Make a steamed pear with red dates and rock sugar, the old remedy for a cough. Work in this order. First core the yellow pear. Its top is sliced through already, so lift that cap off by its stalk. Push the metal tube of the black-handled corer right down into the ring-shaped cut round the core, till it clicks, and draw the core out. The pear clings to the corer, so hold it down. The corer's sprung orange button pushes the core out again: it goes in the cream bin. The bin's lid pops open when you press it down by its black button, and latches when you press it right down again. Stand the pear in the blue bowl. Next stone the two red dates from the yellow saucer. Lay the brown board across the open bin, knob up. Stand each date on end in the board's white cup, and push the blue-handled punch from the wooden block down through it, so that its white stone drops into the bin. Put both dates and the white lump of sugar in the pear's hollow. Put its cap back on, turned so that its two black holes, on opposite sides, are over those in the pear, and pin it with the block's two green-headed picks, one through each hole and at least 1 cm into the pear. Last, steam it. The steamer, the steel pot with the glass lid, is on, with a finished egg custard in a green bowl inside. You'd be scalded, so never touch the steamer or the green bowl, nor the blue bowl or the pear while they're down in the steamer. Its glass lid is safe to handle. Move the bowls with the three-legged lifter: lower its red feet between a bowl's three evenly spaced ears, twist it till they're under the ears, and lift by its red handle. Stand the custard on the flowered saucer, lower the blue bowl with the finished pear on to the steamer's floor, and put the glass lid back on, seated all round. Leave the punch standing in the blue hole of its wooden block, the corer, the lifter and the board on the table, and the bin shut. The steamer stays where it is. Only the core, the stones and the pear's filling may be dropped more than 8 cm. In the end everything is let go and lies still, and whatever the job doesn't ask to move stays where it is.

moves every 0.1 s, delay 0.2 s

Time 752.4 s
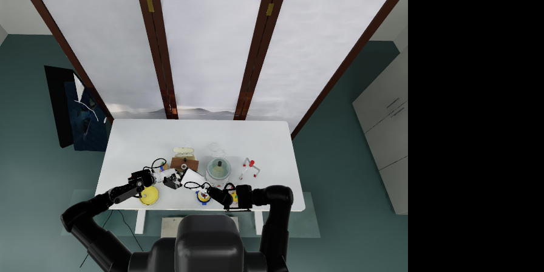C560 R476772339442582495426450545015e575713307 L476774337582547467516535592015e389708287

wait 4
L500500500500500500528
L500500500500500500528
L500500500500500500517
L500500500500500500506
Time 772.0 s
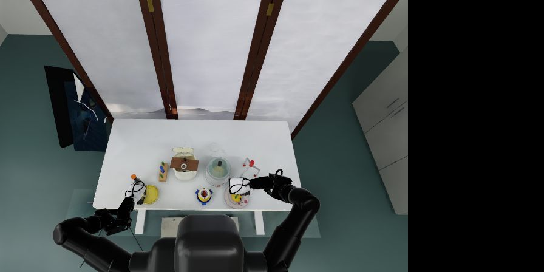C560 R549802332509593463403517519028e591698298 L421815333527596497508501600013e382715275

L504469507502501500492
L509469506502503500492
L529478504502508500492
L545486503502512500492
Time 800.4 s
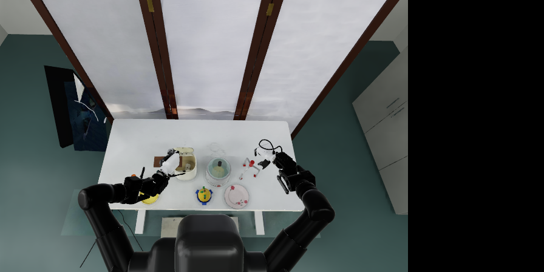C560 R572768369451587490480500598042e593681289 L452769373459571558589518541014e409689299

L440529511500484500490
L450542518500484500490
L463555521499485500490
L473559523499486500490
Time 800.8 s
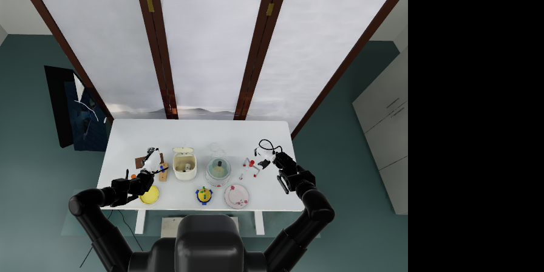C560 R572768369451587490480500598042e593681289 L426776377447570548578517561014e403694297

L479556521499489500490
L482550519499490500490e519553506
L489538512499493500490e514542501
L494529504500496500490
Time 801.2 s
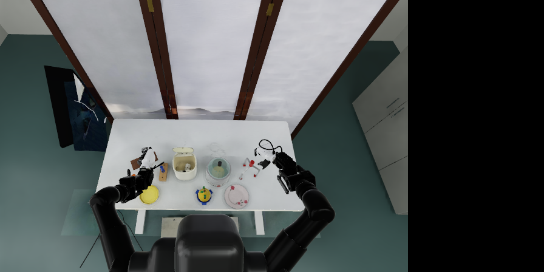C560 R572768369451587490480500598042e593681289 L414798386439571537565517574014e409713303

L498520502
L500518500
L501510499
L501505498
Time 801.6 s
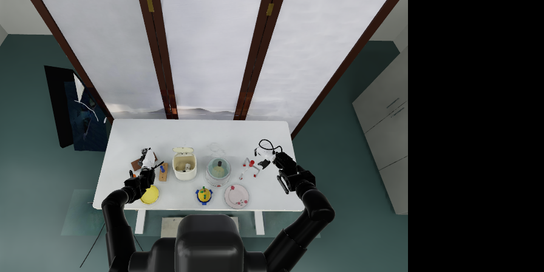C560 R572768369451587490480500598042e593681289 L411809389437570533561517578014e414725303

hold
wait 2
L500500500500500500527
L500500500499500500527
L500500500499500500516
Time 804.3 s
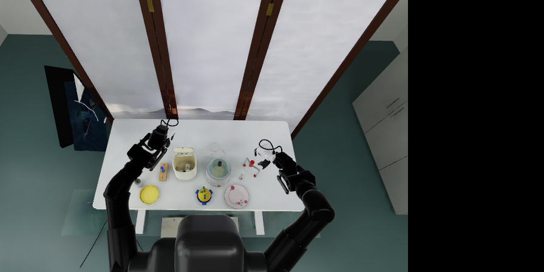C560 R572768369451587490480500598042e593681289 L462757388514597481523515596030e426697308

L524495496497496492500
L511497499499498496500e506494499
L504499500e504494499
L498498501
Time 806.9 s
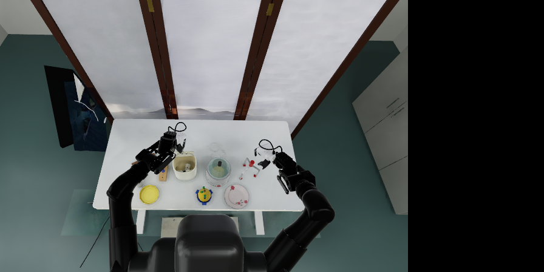C560 R572768369451587490480500598042e593681289 L477763380531593478517517597000e426699308

L499509483
L500513481
L501517480e496491497
L501519481e500489498
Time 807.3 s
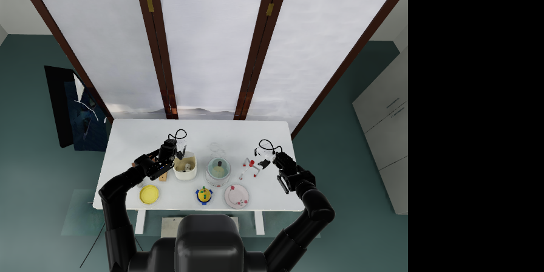C560 R572768369451587490480500598042e593681289 L477767372530593479517517597000e422696307

L499518484
L500518487
L500518489
L500517491e508494501
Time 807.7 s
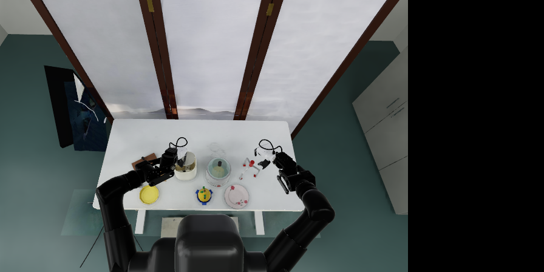C560 R572768369451587490480500598042e593681289 L478773365531593478517517597000e421694306

L500518491e511491501
L500515494
L500515494
L500514495
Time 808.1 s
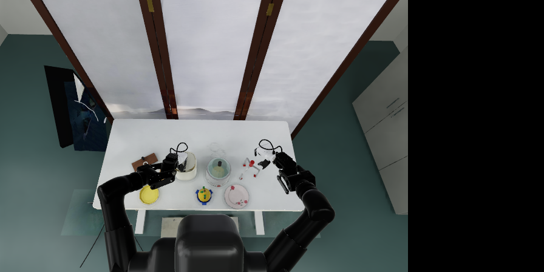C560 R572768369451587490480500598042e593681289 L478780362531593478517517597000e423693306

L500513496e511496502
L500509497e510494501
L499503499
L499503498
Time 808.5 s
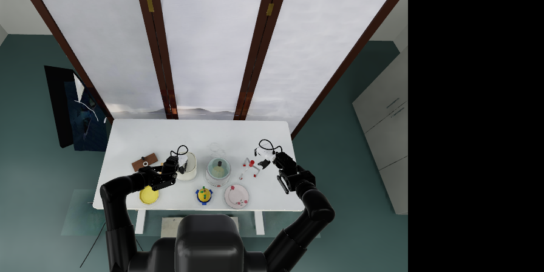C560 R572768369451587490480500598042e593681289 L478784361531593478517517597000e424693307

L499503498
L499494499
L499484500
L494475493
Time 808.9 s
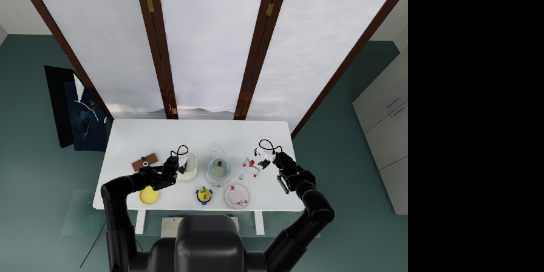C560 R572768369451587490480500598042e593681289 L478784361531593478517517597000e425692306

L490472485e492468486
L485474478e490465482
L482475476
L486482480
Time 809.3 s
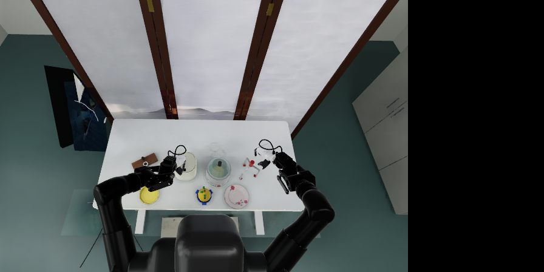C560 R572768369451587490480500598042e593681289 L476777357531592477517519597000e423685304

L491488486
L496494493e502487492
L499497498e507490496
hold
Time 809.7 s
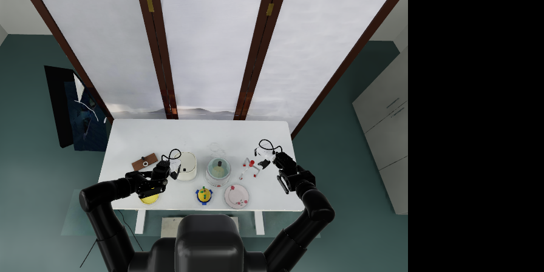C560 R572768369451587490480500598042e593681289 L471769348530593477517518597000e417676297

hold
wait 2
L513499505500501495540
L526498510500501490540
L544497517500501484529
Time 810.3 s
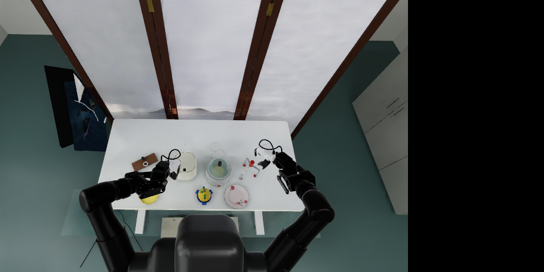C560 R572768369451587490480500598042e593681289 L472768348531592478518517597006e419675297

L558496522500501479511e514520516
L564497523500502476506e517527519
L564497523501502476500
L558498521500501479500
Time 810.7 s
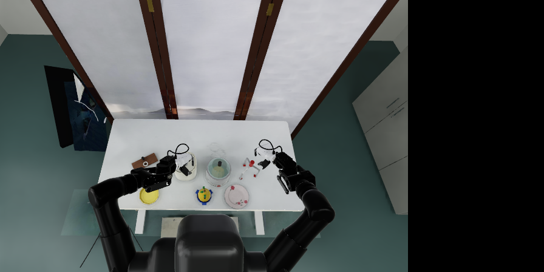C560 R572768369451587490480500598042e593681289 L491766356554581477523511597037e423681302

L554499518500501481500
L539500513500501486500
L525501507500501491500
L511501504500500496500
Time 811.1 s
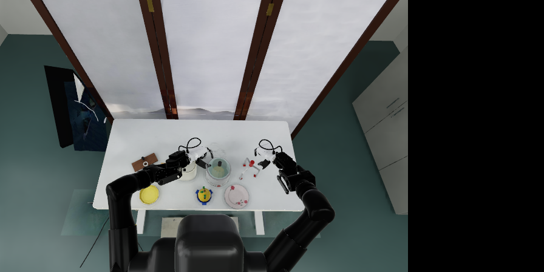C560 R572768369451587490480500598042e593681289 L515764365575563477528502596037e430693308

L503501501
hold
hold
L506510499
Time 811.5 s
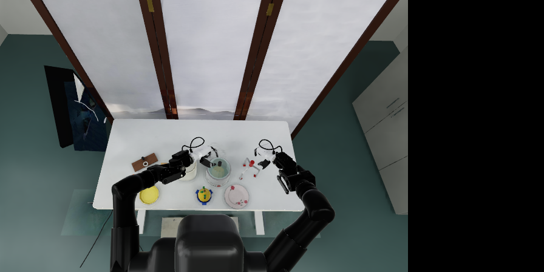C560 R572768369451587490480500598042e593681289 L519764366578558477528501596038e433698309

L512520497
L513525495
L511522496
L506513498
L502505498
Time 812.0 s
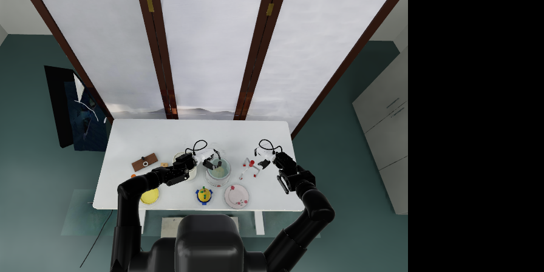C560 R572768369451587490480500598042e593681289 L523771365578558477528501596038e436702310

hold
hold
hold
hold
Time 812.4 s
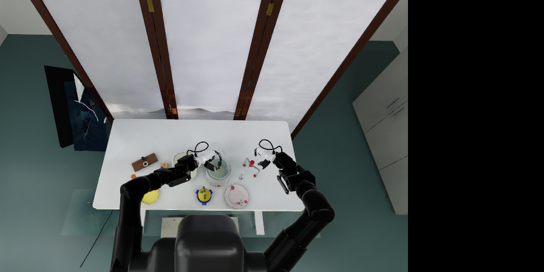C560 R572768369451587490480500598042e593681289 L524773365578558477528501596038e438703310

L500501501500500500460
L500500501500500500460
L500500500500500500484
L500500500500500500484
L500500500500500500484
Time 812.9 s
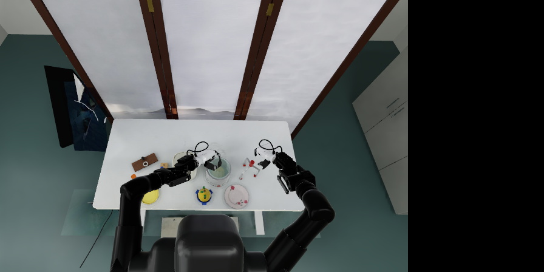C560 R572768369451587490480500598042e593681289 L524773365578558477528501596020e438703310

L500494501
L501488502
L501478502
L501472502
L491469502
L481468502
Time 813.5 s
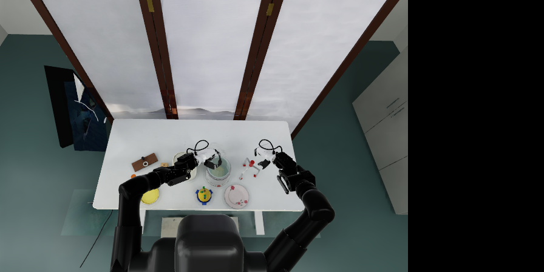C560 R572768369451587490480500598042e593681289 L524769365578559477528501596021e436700310

L465467503
L455467503
L449468504e455484484
L450468504e457487481
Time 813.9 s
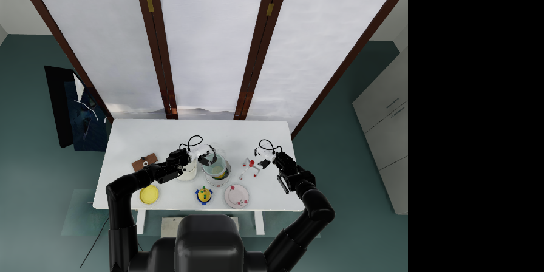C560 R572768369451587490480500598042e593681289 L514757365578558476529502596021e427692307

L450467504
L450467503
L453470503
L456471503
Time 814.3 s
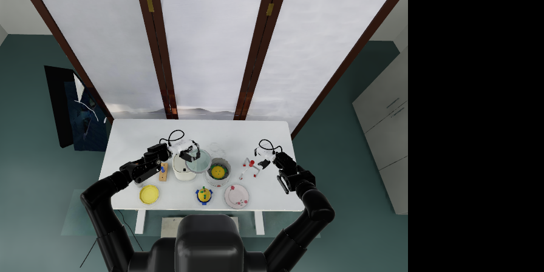C560 R572768369451587490480500598042e593681289 L494746365577558476529502596021e411686299

L468478501
L477484501
L490491499
L497495501
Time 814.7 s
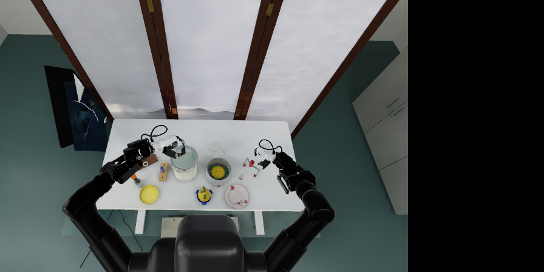C560 R572768369451587490480500598042e593681289 L478737365578558477528501596021e402683292

L501497500
L501498500
L501498500
L501498501
L500497501
L500497501
L501498501
L501497501
L501497501
L500498501
L501498501
R494510499 L501498501
R489520497 L500498501
R485525495 L500498501
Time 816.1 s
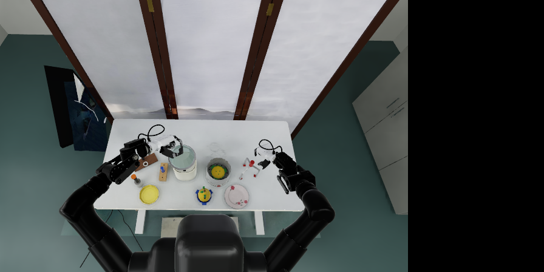C560 R572768369451587491481500598043e593681290 L476736365578558477528501596021e401682291

R487524495 L501498500
R492515497 L501498500
R496507497 L500498501
R498501500 L500497501
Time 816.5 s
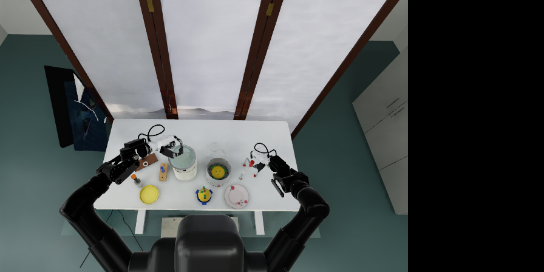C560 R568776368451587491481500598043e592684293 L477736365578558477528501596021e401682291

L500497501
L500498501
L500498501
L501497501
L501498500
L500498500
L501497501
L500497501
L501498501
L501498500
L501498500
R500500500500500500460 L501498500
R500500500500500500460 L500497501
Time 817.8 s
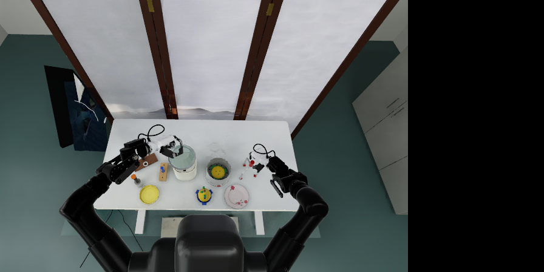C560 R567777368451587490480500598043e591685293 L476736365578558477528501596021e401682290

R500500500500500500483 L500497501
R500500500500500500484 L500497501
R500500500500500500484 L501497501
R500489501 L501497501
R500479502 L501498501
R501466503501501500490 L501498500
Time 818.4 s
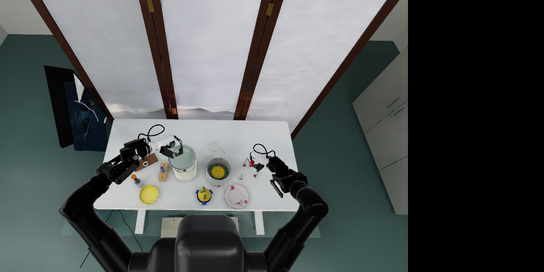C560 R567777368451587490480501598021e591684293 L476735365578558477528501596021e401682290

R501460502 L501498500
R491453502501503500490 L501498500
R481450501501504500490 L501498501
R474456501502503500490 L501498501
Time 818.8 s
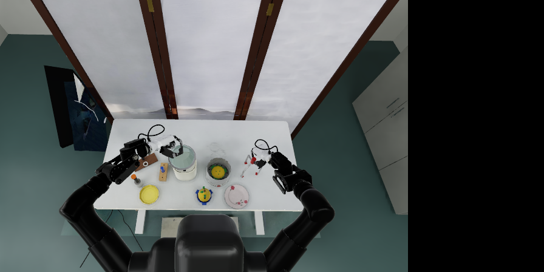C560 R567765368451587489482502598021e592678289 L476735365578558477528501596021e401682290

R472463501502502500490 L501498500
R473473499501501500490
R475476499501501500490 L501498500
R464478497501503499490 L500498501
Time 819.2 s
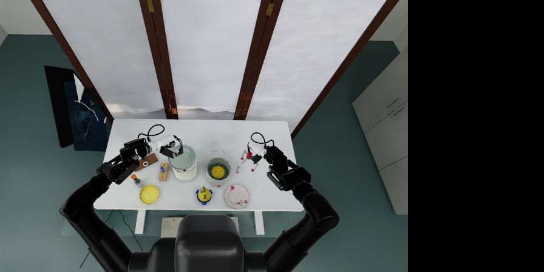C560 R558749368450586493487501599021e588670284 L476735365578558477528501596021e401682290

R452477497501503499490 L500498501
R444491495500502499490 L501498500
R446504494500503498490
R455513494
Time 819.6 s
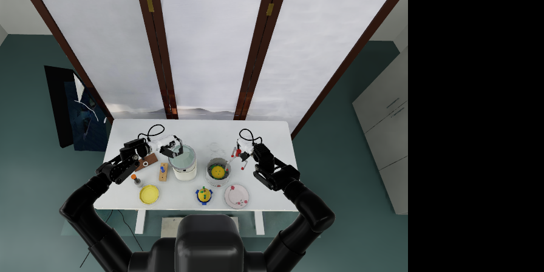C560 R541741367449586496493500600021e581665284 L476735365578558477528501596021e401682290

R465514496500501498490 L500498501
R483517497 L500498501
R494518498
R501512499
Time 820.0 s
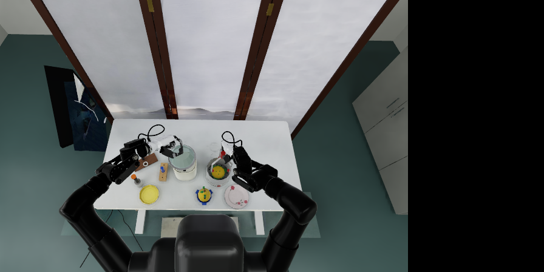C560 R525744366449586498496500600021e570664289 L476735365578558477528501596021e401682290

R501505499
hold
hold
hold
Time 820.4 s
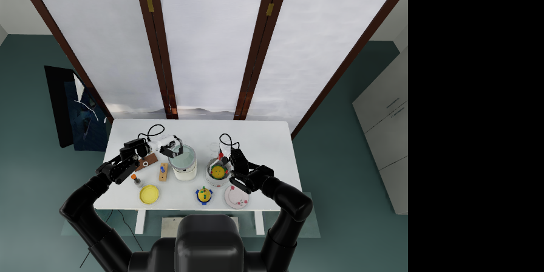C560 R524748365450586498496500600021e568665291 L476735365578558477528501596021e401682290

hold
Re488493496
Re482491495
R496496500
R496496500
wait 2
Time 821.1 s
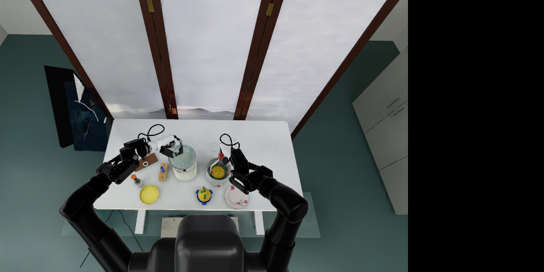C560 R524748365450587498496500600021e564663290 L476735365578558477528501596021e401682290

hold
R500504500
R500510501500499500490
R500514500
R500515499
R501516499
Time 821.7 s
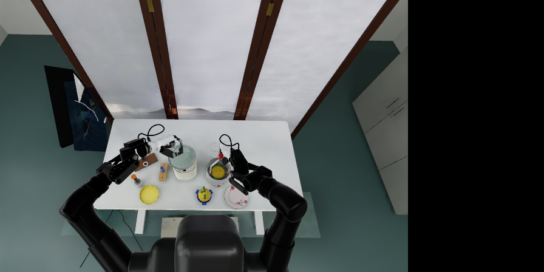C560 R524750365450587498496500600021e564664290 L476735365578558477528501596021e401682290

R501518499
R501521499
R501524499
R501522498
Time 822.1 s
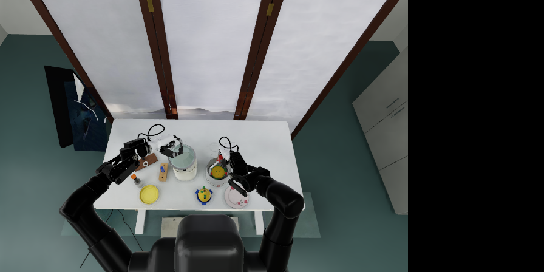C560 R524756366450587498495500600021e563667293 L476735365578558477528501596021e401682290

R501517498
R501515499
R501514500
R501513500
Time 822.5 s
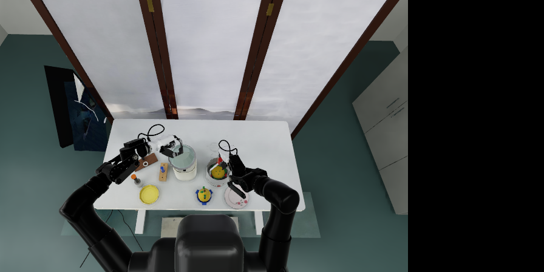C560 R524763365450587498495500600021e562670296 L476735365578558477528501596021e401682290

R501511500
R500507500
R501503501
R501500501500495500490
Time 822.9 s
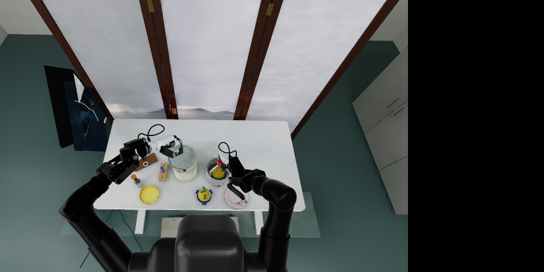C560 R524768365450587497495500600021e561673298 L476735365578558477528501596021e401682290

R500500501500489500490
R502500501500485500490
R503500501500483500490
R503500502500482501490
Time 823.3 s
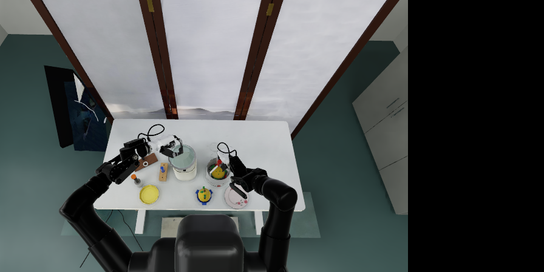C560 R523768365451587491483500599021e563674299 L476735365578558477528501596021e401682290

R503500502500482501490
R504501502500482500490
R503500502500482500490
R503500502499482500490
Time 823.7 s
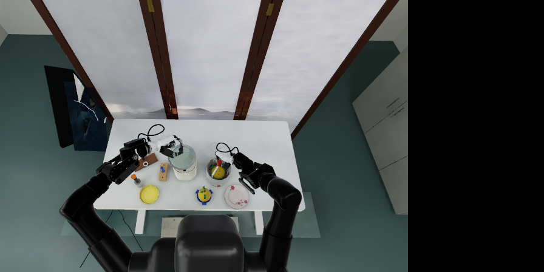C560 R523768365456587478456500590021e567676299 L476735365578558477528501596021e401682290

R504501502499482500490
R504502502500487500490
R503502502500492500490
R501501501500496500490
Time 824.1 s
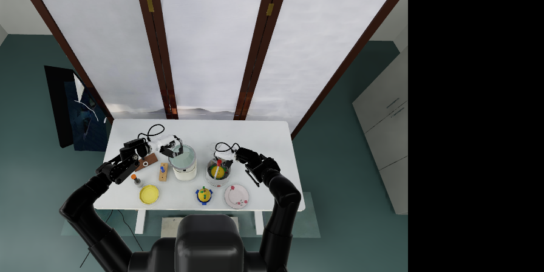C560 R523767365463587466434501575021e569680301 L476735365578558477528501596021e401682290

R501501501
hold
hold
hold
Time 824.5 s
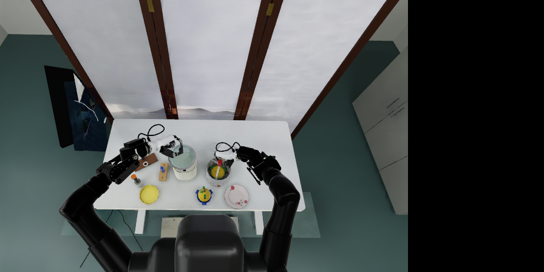C560 R523768365465587465430501571021e569681302 L476735365578558477528501596021e401682290

R500495501
R500490502
R500483503
R500478503
R499471503
R499466503e510487489
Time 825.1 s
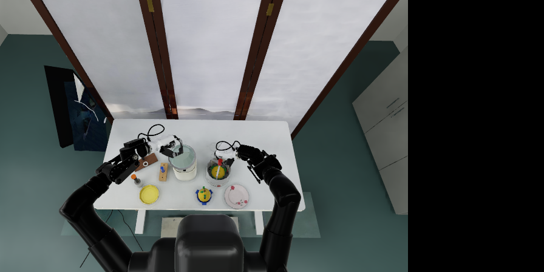C560 R524764365466587464429502571021e569680301 L476735365578558477528501596021e401682290

R499464503e511487489
R504465504
R502465502
R499464502
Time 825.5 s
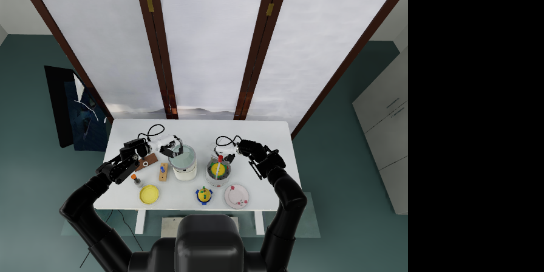C560 R523753365466587463429502571021e571675298 L476735365578558477528501596021e401682290

R503467497
R507471493e516490485
R518482477501498501490e530490478
R529492465501497502490
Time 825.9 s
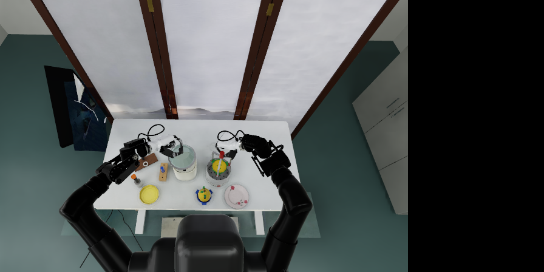C560 R524741364466587464429501571021e574670293 L476735365578558477528501596021e401682290

R528495466501497502490
R521493472501497502490
R519496476
R518500477501498501490
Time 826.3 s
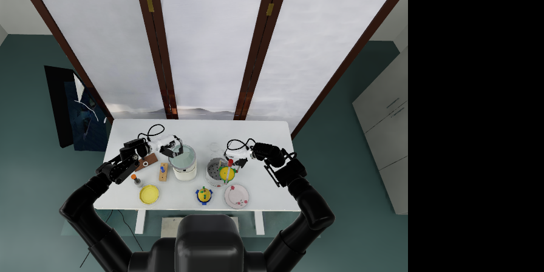C560 R534739352468587463426501567021e585667283 L476735365578558477528501596021e401682290

R518513475501496501490e529512482
R520525472500495502490e530517485
R519539476499497502490
R514544481499496502490
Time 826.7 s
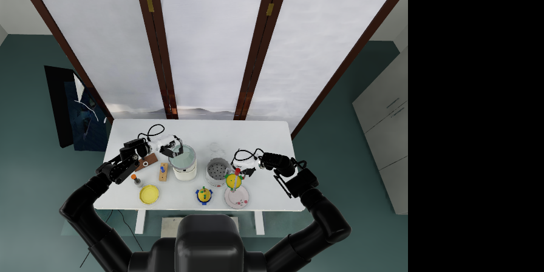C560 R542742342471588462422501562021e594668277 L476735365578558477528501596021e401682290

R510544484499496501490
R511543485498497500490
R506532490
R502524495
